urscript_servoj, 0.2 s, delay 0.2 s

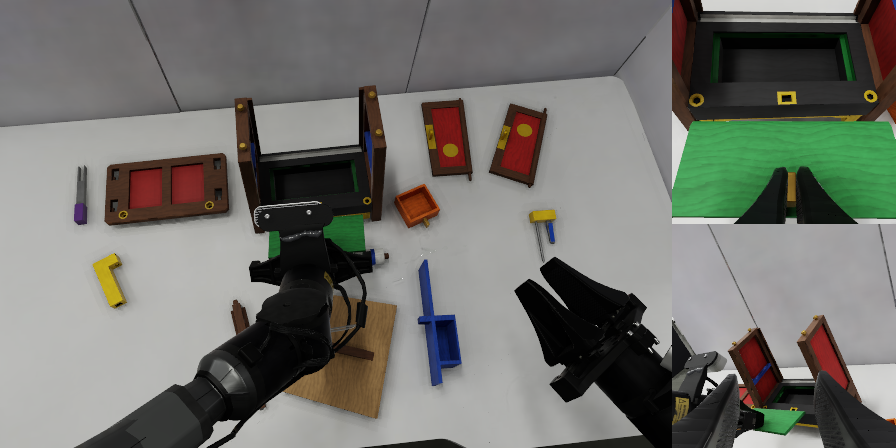R joints -8 52 -15 -61 -50 70, 262 -202 302, 84 55 1, 51 -76 -40, 40. L joints -50 111 -73 55 34 -91, 381 10 131, 65 -9 -76, -4 -100 9, 5. Camera 156 6 760, 37 -4 -93, -9 -100 1
servoj([-0.1317, 0.9094, -0.2584, -1.0616, -0.8743, 1.2141]) # right
rq_move(153) # right
servoj([-0.8678, 1.9421, -1.2679, 0.9585, 0.5890, -1.5832]) # left
rq_move(243) # left

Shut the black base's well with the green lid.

rq_move(152) # right
servoj([-0.8160, 2.1077, -1.5174, 0.9268, 0.6631, -1.5150]) # left
rq_move(255) # left
